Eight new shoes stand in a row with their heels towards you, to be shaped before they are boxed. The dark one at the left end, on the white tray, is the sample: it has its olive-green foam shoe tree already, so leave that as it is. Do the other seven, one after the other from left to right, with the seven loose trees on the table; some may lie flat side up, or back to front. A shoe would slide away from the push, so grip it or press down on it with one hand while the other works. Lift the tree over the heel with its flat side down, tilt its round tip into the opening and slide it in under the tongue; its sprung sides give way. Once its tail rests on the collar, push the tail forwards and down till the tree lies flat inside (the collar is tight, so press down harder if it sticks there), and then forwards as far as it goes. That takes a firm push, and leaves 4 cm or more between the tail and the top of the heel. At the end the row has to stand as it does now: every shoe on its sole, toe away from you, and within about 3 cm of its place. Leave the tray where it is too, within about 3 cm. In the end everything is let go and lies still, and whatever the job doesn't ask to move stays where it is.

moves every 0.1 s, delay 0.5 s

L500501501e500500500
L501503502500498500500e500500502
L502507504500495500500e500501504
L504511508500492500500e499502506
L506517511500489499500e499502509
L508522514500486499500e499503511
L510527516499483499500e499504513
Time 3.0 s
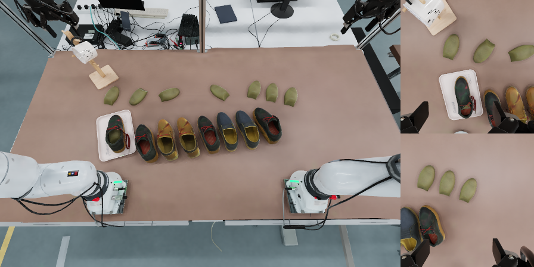C570 R646614389504600496600496504088e634564275 L372614394499600494600501509088e372564282

L512530517499480499500e500504515
L514534518499478499500e500505516
L515537519499476498500e501506517
L516540518499474498500e501506518
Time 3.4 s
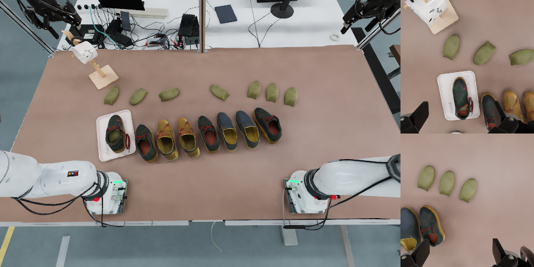C570 R646614389504600496600496504088e634564275 L372617396499600494599502516088e372565283

L516543518498471499500e502507519
L517545518498469499500e503508520
L518548518498468500500e504509521
L519550518498467500500e505510521
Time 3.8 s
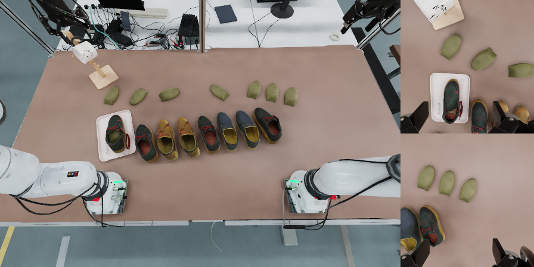C570 R646614389504600496600496504088e634564275 L374625401500600493595503532088e372566288

L519552516497466501500e507510522
L519553515497465501500e508511522
L519555514497464502500e509512522
L518556512498463502500e510513521
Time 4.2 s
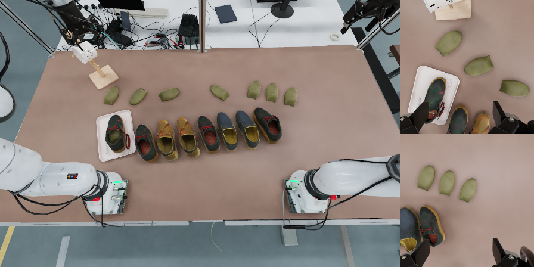C570 R646614389504600496600496504088e634564275 L379639407502600491580504560088e373569295

L518556510498462503500e511513520
L517556508497462504500e512513519
L516556506497462505500e513514519
L515555505498463505500e514515519
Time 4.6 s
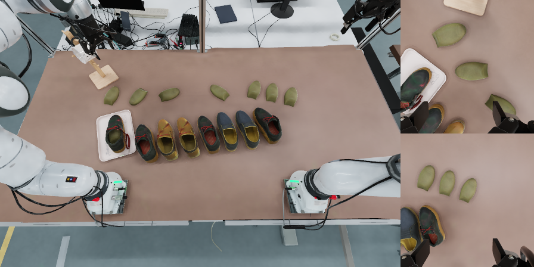C570 R646614389504600496600496504088e634564275 L384653412502599489558507581088e374572301

L514555504498463506500e514515517
L512554501499464506500e515515516
L511552500499465506500e515515514
L510550498500466506500e516514513
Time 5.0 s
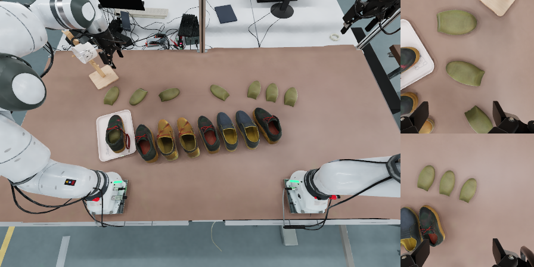C570 R646614389504600496600496504088e634564275 L390673416502599487518512598088e378577309

L508547497500467507500e516514512
L507544496500468507500e516514510
L505541496501469507500e516513509
L504538496501471506500e515513508
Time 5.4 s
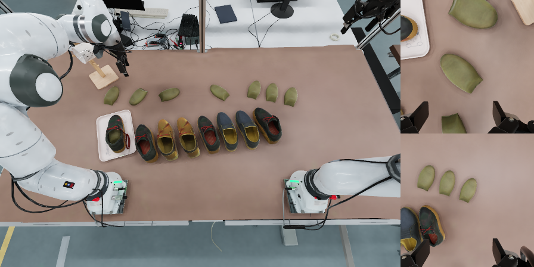C570 R646614389504600496600496504088e634564275 L394690417499599486480514597088e382582315

L503535495501474506500e515512507
L502532495502476506500e514511506
L501528495502478505500e513509504
L501524495502480504500e512508503
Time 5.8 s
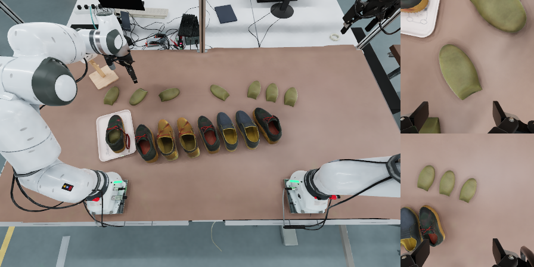C570 R646614389504600496600496504088e634564275 L397706417496599485449511585088e387587319

L500520495502483504500e510506502
L499516495502486503500e509505501
L499512496501489502500e507503500
L499507496501492501500e505501499
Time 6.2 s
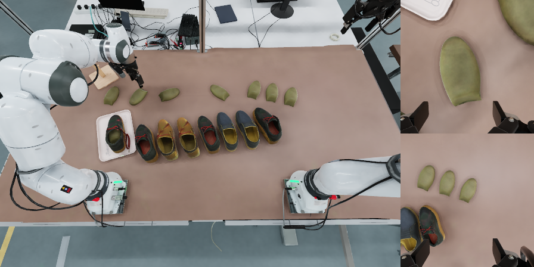C570 R646614389504600496600496504088e634564275 L397716416493599484430507571088e390591322

L499503497501494501500e504499498
L500500497501496500500
L500499497
L500499497
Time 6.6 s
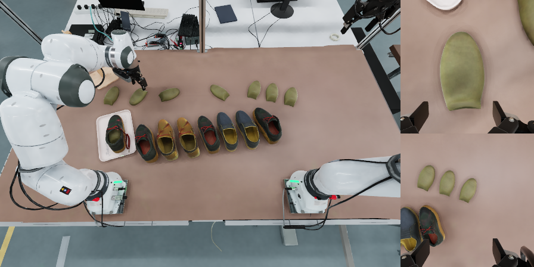C570 R646614389504600496600496504088e634564275 L398723415491598485418501557088e393594323

L500499497
L500499497
L500499497
L500499497
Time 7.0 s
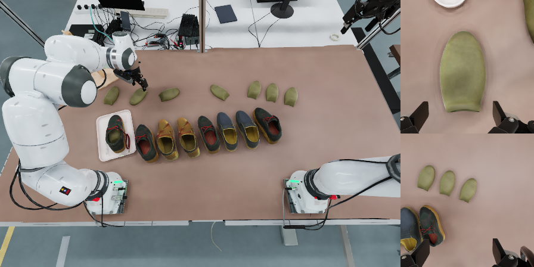C570 R646614389504600496600496504088e634564275 L398725415490598485416500554088e394595324

L500498498
L500497499
L501497499
L501497499
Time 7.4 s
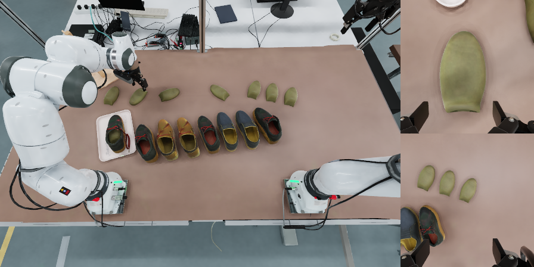C570 R646614389504600496600496504088e634564275 L398725415491598485415500552088e395594324

L500498499
hold
hold
hold
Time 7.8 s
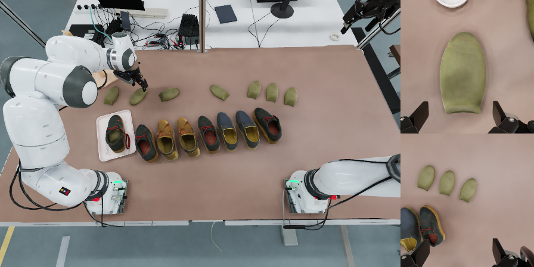C570 R646614389504600496600496504088e634564275 L397725414491598485415500552088e395594323

hold
R491503498500500501500 L501501504
R482507496500500503500 L501501507
R461514492500500505486 L501506507
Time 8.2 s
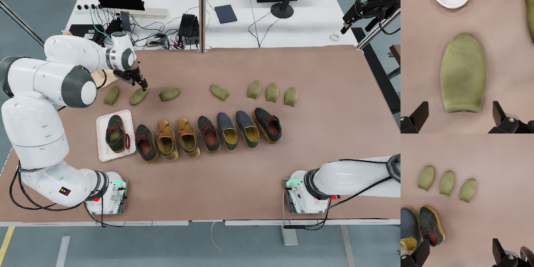C570 R646614389504600496600496504088e634564275 L398725414491598485415500552088e395594323

R443520488500501508486 L500511506e510512506
R427525483500501510475 L500520505e512516508
R420526477500501511487 L498528504
R418526473501502512477 L497532503
R418526472501502512488 L496531504
R419526471501502512477 L496523505
R420527471501502512487 L497514506e512514505
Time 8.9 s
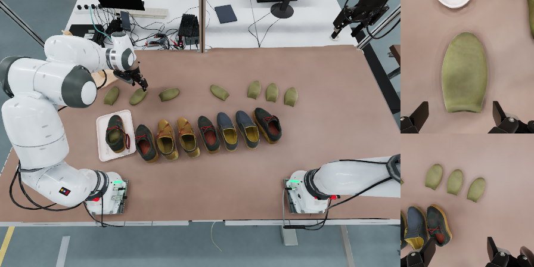C570 R636618389500600494600501505075e633564274 L398725414492599485414501551088e395594323

R423526473500502512478 L498508507e513511503
R426525474500502511489 L498505507
R426525475500503512482 L499505506500503501500
R424525476500503512492 L500506505500503501500
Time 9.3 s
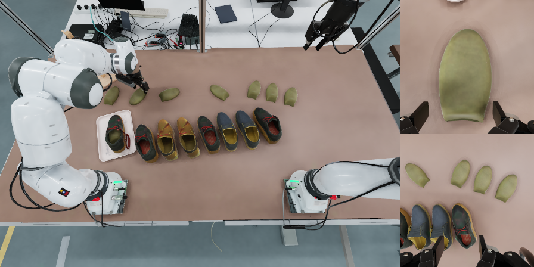C570 R613626385490599493599511505053e632563271 L398731413492598484413501550088e397597324

R423525476500503512488 L499506505500502501460
R422525476500502512495 L499505506500501501460
R421525477500502512492 L499497504500501501460
R421527479499502512500 L500489502500500500460e508499495
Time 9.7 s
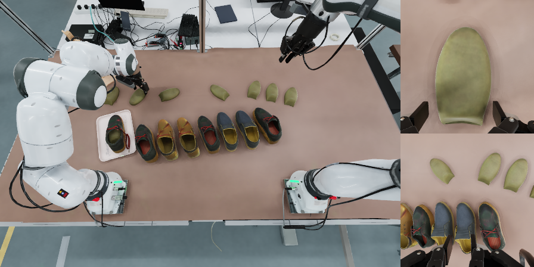C570 R586637379477597492597523505029e629563268 L397733413492599485413501550088e399599325

R423528482499502511493 L501471495499500500460e506486487
R424528485498502511500 L500455490499501500460
R423528486498502511493 L505438474497509498460
R420528486498502512500 L508426458496516494460
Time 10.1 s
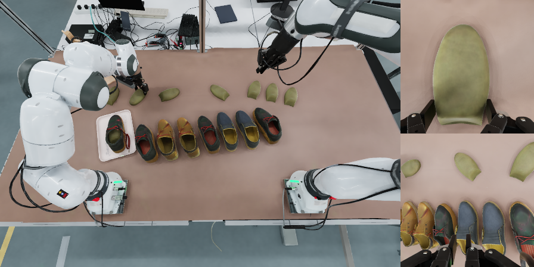C570 R562645373466594493594535505017e627563267 L397734414491598485414500552065e401600325

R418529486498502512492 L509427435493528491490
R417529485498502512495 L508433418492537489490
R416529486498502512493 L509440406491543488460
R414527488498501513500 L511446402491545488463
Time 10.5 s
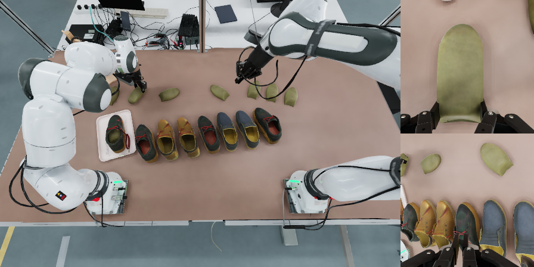C570 R538654367455589493589545505010e624564270 L397728415490598486415499553054e402597322

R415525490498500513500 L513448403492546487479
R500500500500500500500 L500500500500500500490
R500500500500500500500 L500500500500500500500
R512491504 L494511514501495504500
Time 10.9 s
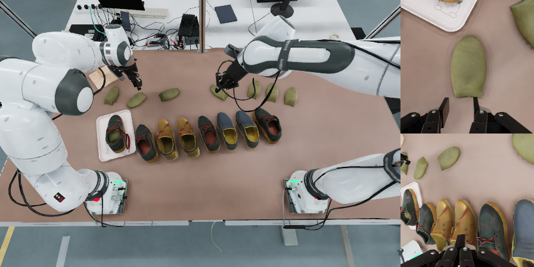C570 R515663362446584493584554503002e618566278 L400709404494598482434509574029e398584311

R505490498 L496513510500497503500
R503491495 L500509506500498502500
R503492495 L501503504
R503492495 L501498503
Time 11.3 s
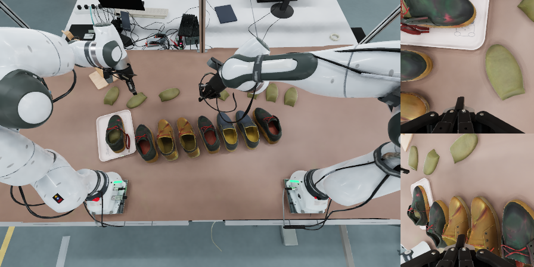C570 R498672358440580492580560502000e612570286 L404697385499597477462521590000e389572298

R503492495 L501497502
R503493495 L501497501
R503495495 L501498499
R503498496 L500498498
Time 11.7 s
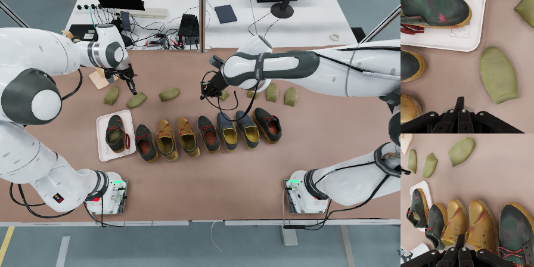C570 R499671359440580493580560501000e612570286 L403701388496597477460520590000e391574301

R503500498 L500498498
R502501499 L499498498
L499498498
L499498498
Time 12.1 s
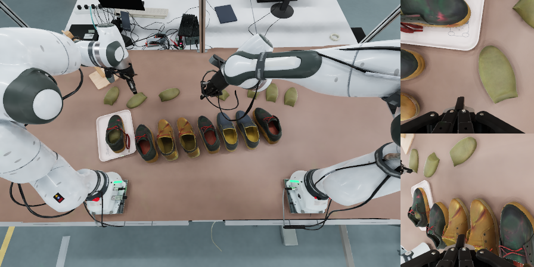C570 R499669359440580493580560502000e613569285 L403701389497597477460520589000e391574301

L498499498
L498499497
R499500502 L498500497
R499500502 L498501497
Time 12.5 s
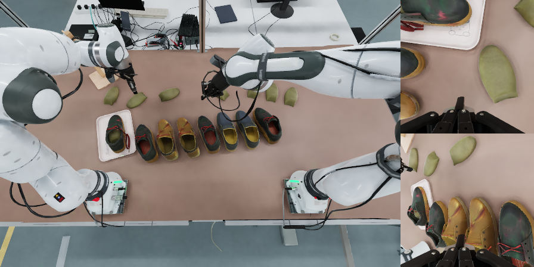C570 R500669357441580493580560502000e613569283 L403701389497597477459520589000e390574302

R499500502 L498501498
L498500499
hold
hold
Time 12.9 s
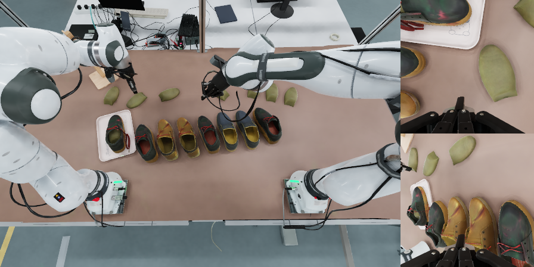C570 R500669357441580493580560502000e613569283 L403700389498597477459520589000e390574301

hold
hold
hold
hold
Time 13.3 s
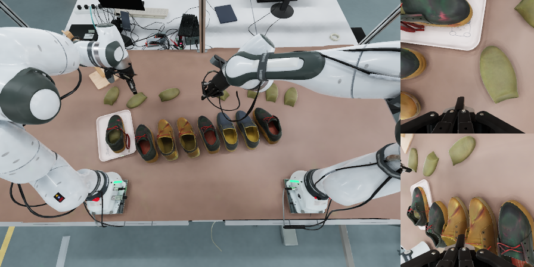C570 R501669358441580493580560502000e613569283 L403700388497597477459520589000e390574301

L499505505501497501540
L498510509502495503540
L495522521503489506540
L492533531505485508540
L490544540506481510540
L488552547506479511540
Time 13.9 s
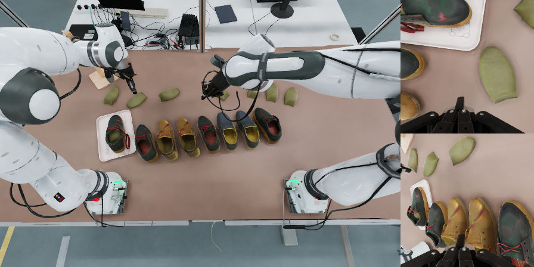C570 R501669358441580493580560502000e613569283 L403700389497597477459519589000e390574301

L490554544506481510537
L492555540505483508524
L496547530503488505511
L498537522501492502500
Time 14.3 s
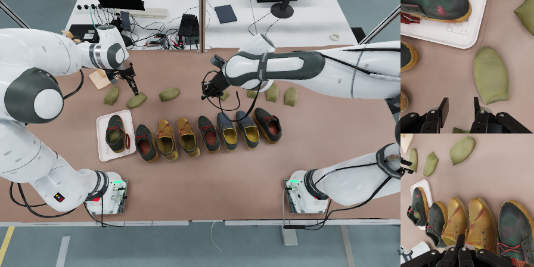C570 R501669358441580493580560502000e613569283 L402703391496598481450514585039e391575302

L500523516500496501500
L501513513
L503506511
L503505509
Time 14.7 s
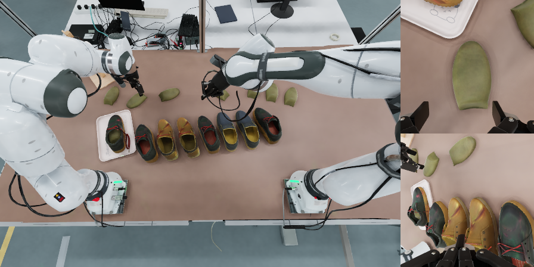C570 R500669358441580493580560502000e613569283 L399718402488598487433501574088e398584311

L502505508
L502506507
L501506506
L500505504
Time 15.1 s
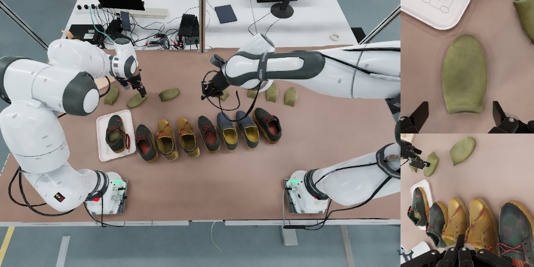C570 R500669358441580493580560502000e613569283 L398724404485598488430499572088e401589315

L500504502
hold
hold
L500498498
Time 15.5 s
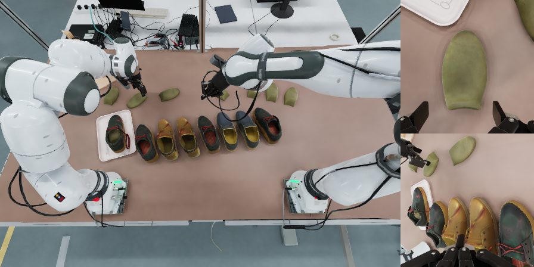C570 R500669358440580493580560502000e613569284 L399724406487598488429499570088e402589316

L500497498
L500498498
L501498497
L501498497
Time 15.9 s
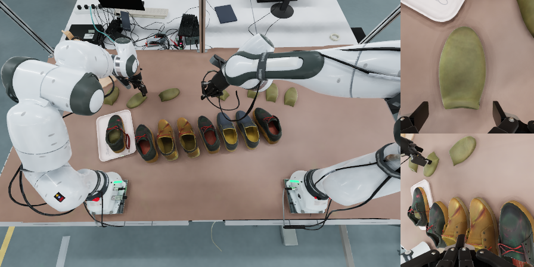C570 R500669358440580493580560502000e613569284 L399726407487598487429499570088e403592317

L501498497
L501498498
L500498498
L500498498
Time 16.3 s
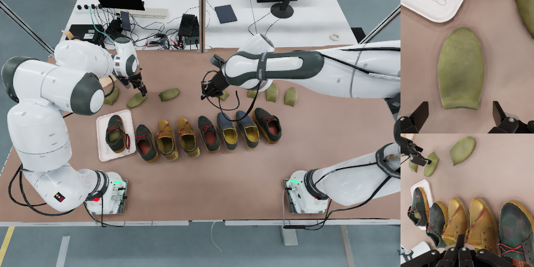C570 R500669358440580493580560502000e613569284 L398726407487598487429500571088e403592317

L500498498
L499503496500499499500
L498508495
L496517494
L495524495501500499500
L495526498
L496527501
L498522504
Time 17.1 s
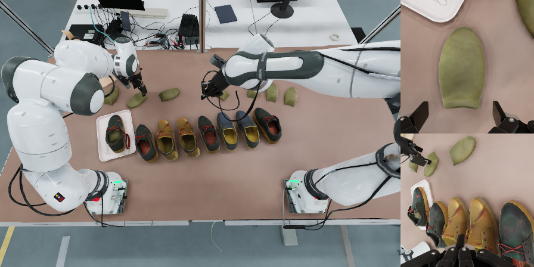C570 R500669358440580493580560502000e613569284 L399726407487598487429500570088e403592317

L499517506
L500512507
L500509507
L500509507
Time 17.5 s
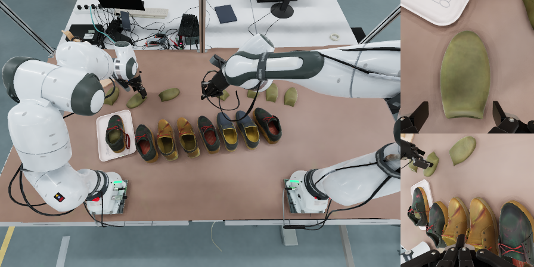C570 R500669358440580493580560502000e613569284 L397729404488598486428501570088e403592317

L499508506
L499507505501500500460
L500504504500500500460
L501501503500500500460
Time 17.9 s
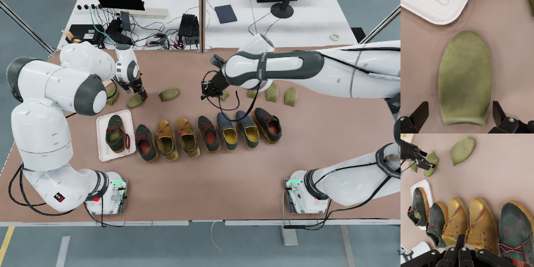C570 R500669358440580493580560502000e613569284 L397732403487598486428501570088e404593318

L502499503500500500460
L501501500500500500460
L500501498499500500460
L500501498499500500460
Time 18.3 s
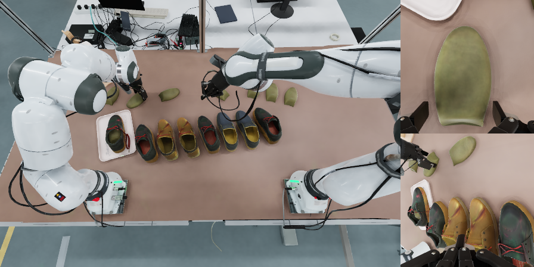C570 R500669358440580493580560502000e613569284 L397734404488598487429500570080e403594319

L500501498499500500460
L500500498
hold
hold
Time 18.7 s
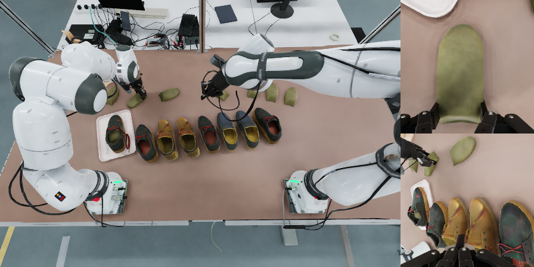C570 R500669358440580493580560502000e613569284 L397734405488599488429500570054e403594320

hold
L500494498
L500488498
L499470495
L499452492
L500434481500507499490
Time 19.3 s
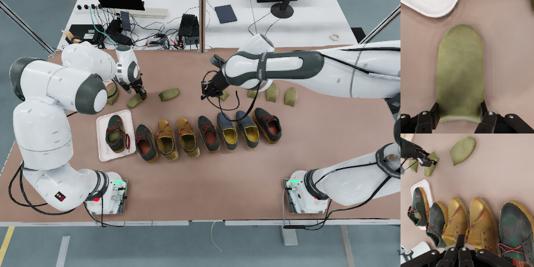C570 R500669358440580493580560502000e613569284 L397734405488599488429500570054e403594320

L502422470499513497490
R491503498500500501500 L505421449496525494490
R482506496500500502500 L508426433494533492490
R461514492500500505500 L510432421493540490490
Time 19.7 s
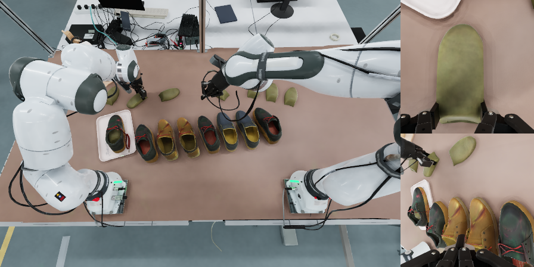C570 R500669358440580493580560502000e613569284 L398733405489598486429501570054e403593319

R443521490499501507500 L511437416493543489490
R424529488499501509500 L513441415493544488490
R412534488499500511500 L514444416494544487490
R407536490498500512500 L514455418496543487490
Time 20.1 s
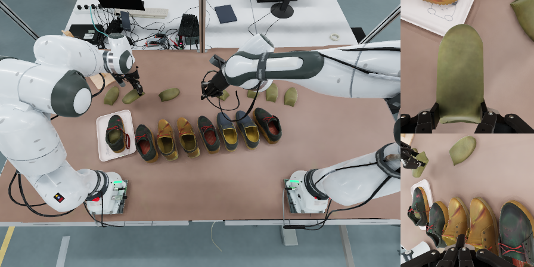C570 R500669357440580493580560502000e613569284 L400714399491598484440507580054e398583310

R405537491498500512500 L514465419497541487490
R406537493498500512500 L515477415498541486490
R406536493499501512500 L516485412498542485490
R408534493499501512500 L517489410499543484490
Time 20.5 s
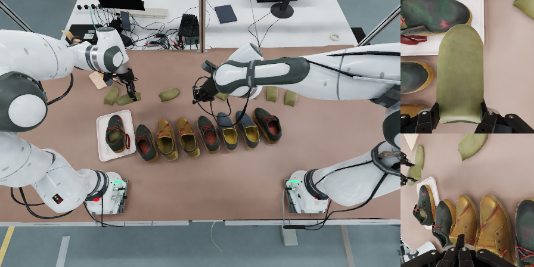C570 R487673353436577493577564502000e608572288 L405697378496597477480522596054e386570294

R410533492499501512500 L517490409499543483490
R409533491499501512500 L517490410500542482490
R407534491500501512500 L518490410501542480490
R410538490501502511500 L519490411501541479490
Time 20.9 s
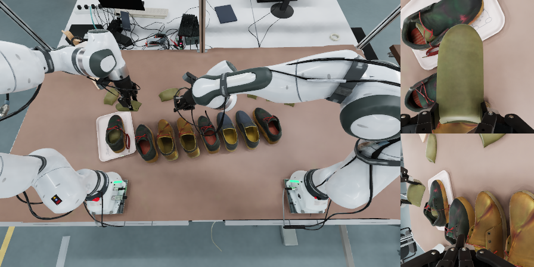C570 R462682348429570491570571501000e596584299 L411687356500595470525529592054e373564278

R414543490502502510500 L520491411501540478490
R430548492502502506500 L520496414501532481490
R445551493502502504500 L520502417501525484490
R463544496502501502500 L515507433502515489490e456520474
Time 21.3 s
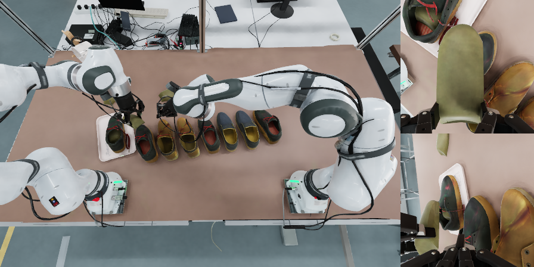C570 R438689344422562490563578500000e582602305 L418685330503593464567525570054e361563266

R476535498502500502500 L511510449503508493490e466516480
R486523500 L506508471503503495490
R491515500 L504505486503500496490
R493509497 L503502495503499496490
